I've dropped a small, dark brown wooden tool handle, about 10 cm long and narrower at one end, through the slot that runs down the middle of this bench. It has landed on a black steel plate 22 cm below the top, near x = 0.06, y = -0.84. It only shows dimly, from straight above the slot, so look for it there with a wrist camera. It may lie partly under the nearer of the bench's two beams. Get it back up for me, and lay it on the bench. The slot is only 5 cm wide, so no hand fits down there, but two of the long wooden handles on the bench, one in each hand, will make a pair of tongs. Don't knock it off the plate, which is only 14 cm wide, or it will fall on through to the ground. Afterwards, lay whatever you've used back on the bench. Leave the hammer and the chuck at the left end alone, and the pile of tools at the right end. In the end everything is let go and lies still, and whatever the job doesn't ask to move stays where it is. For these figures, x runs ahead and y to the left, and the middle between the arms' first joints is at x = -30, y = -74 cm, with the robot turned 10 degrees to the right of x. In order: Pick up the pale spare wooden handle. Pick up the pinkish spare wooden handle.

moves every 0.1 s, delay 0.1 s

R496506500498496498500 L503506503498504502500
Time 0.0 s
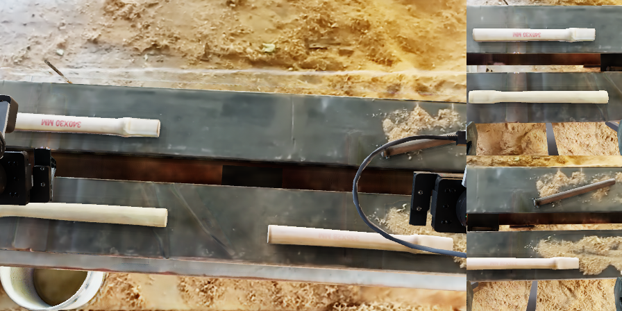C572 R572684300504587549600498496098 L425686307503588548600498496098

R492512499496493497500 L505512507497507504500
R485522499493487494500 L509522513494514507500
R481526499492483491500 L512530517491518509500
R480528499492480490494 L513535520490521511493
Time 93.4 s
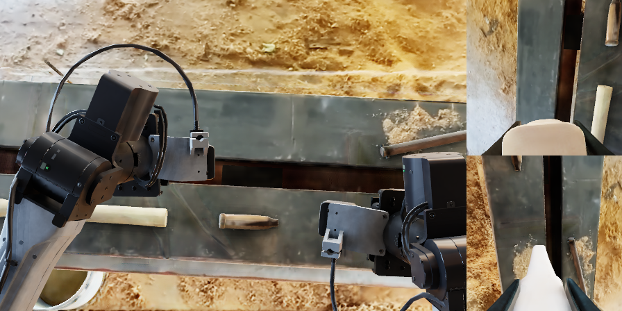C572 R547691289489593535506466594031 L475689315525589539503540408035

R521511510496510483490 L469526524496492521490
R519510509496509484490 L470524522497493520490
R519512510496509484490 L468527523496492520490
R520513511496509483490 L467528524496492520490
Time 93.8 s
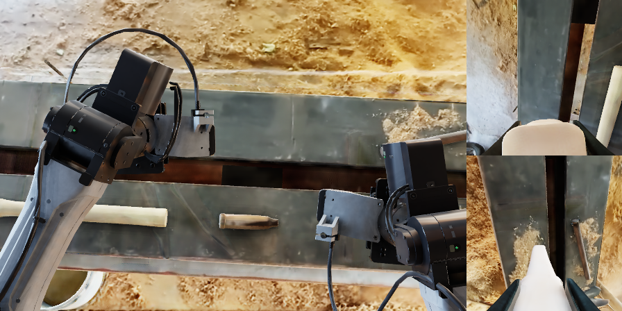C572 R550694292502595531508469595031 L471695323511592539504538408035

R520514511496509483490 L467527527496492520490
R520518512495509483490 L467531527495492519490
R520521511495509483490 L468533526495493519490
R519523510494509483490 L468533523494493518490
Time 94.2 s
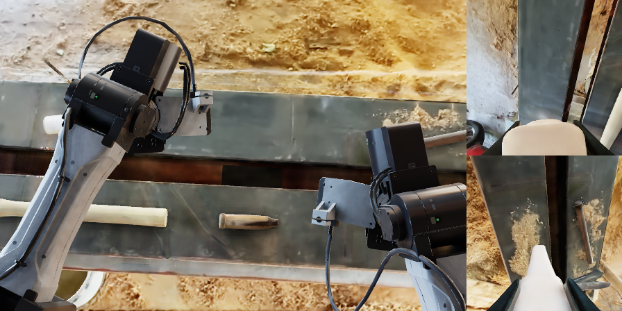C572 R554697295515595527510471595031 L466704332495593536506536407035

R518525510494509484490 L468534522494493518490
R518527511494509484490 L468534521495493518490
R518527510494508485490 L468534519495493517490
R518528509493508485490 L466535518494493517490
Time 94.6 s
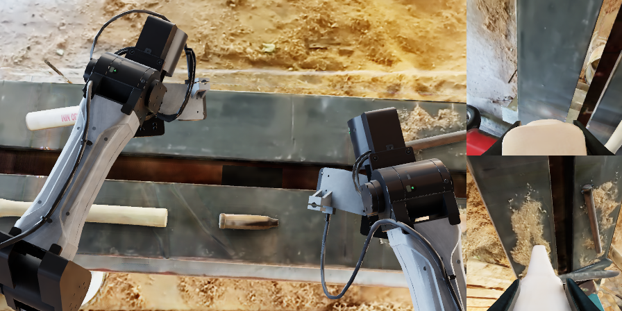C572 R557706299528594518515477596031 L460716342481593531508533406035

R517528509494507485490 L465534518495493517490
R518528508493507485490 L464534517495493517490
R508533504494503488490 L473535508493497514490
R497539500494500491490 L483537500491500511490
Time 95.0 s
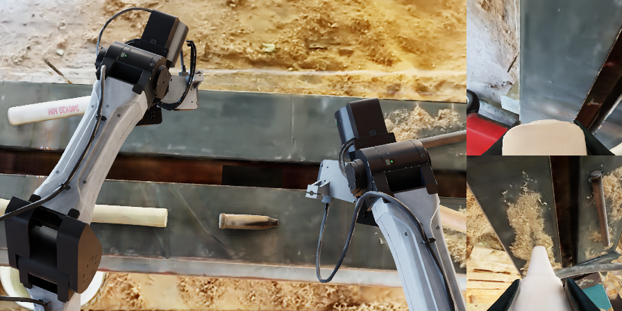C572 R560713303537592513518479596031 L455725349471591529509533406035

R493534496495498494490 L489530493490502508490
R487537497495497498490 L494533489488504506490
R483541498494497500490 L497539486485505506490
R484538499494497501490 L497538485485505506490
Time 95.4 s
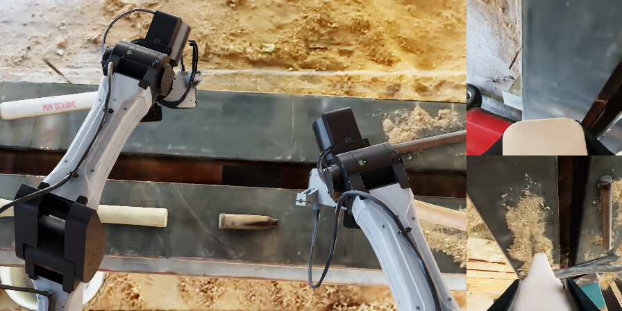C572 R558722303544589512513481597031 L454731353466590529507533406035

R482542498493497502490 L498542484483505505490
R482545498493497503490 L500544483482506504490
R484541496493497503490 L499542482482505504490
R484545496492497503490 L499544482481504503490
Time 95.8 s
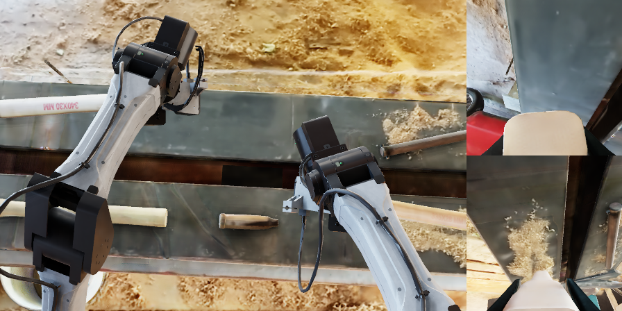C572 R554731304544589511509484598031 L454737353464590526502528404035

R484548495491497504490 L500543482481504502490
R487542495492498503490 L499537482482503501490
R488545493491498503490 L498538480481502501490
R489546493490498504490 L499538479481502501490
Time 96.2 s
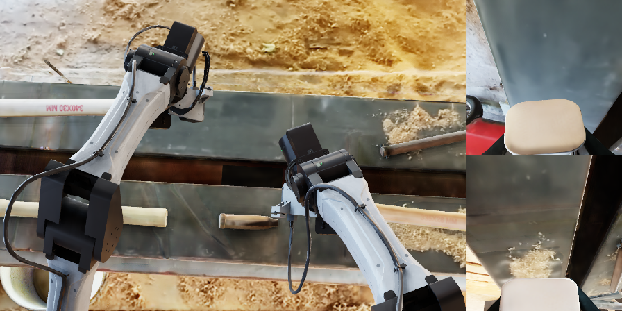C572 R550744305543590508506489599031 L456747354463591520497521402035

R491546492490498504490 L498538478480502501490
R492545490489498504490 L496538476480501501490
R494536490491499503490 L496532475481501501490
R496530490491499503490 L495527474482500501490
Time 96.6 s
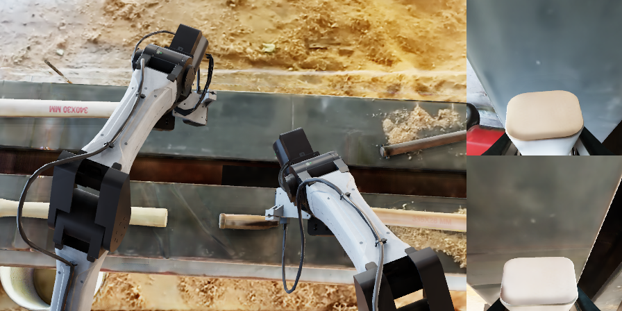C572 R548755305541591504505493600031 L457754355463592515495515401035

R497522489492499502490 L495522474483500501490
R498518489493499502490 L494519474484500500490
R498514488493499502528 L494517474485500500523
R499512488493500502528 L494516474485499500523
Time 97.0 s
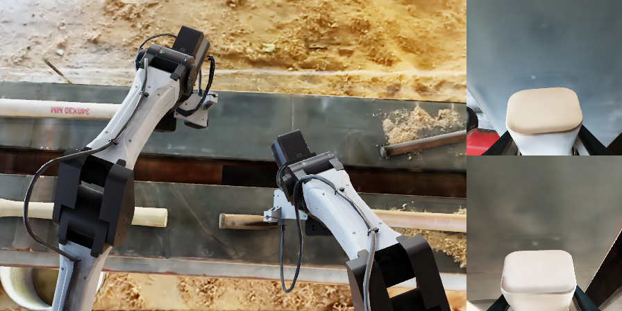C572 R547759305539592503505495600035 L458757355463592513495512401038

R501511487493499500518 L493515475486500502515
R505509486493499498500 L490513476487500504500
R506508486493499497500 L489513476487500505500
R507507487493499497500 L489511477488500504500
